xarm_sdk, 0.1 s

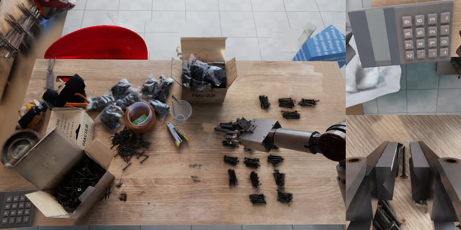R 538 -182 26, 39 48 -78, 77 -64 -1, 11. L 314 474 124, -1 1 -100, -2 -100 -1, 83. Camera 266 -14 757, 40 0 -91, 0 -100 1
right.set_servo_cartesian([537.6, -182.2, 25.6, -179.5, -38.3, 49.9])
right.set_gripper_position(110)
left.set_servo_cartesian([314.4, 474.3, 124.2, -179.2, 0.5, -1.0])
left.set_gripper_position(850)

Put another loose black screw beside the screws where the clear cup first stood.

right.set_servo_cartesian([534.5, -176.8, 45.0, -179.4, -38.4, 50.0])
right.set_gripper_position(125)
left.set_servo_cartesian([314.5, 474.3, 124.3, -179.3, 0.5, -1.0])
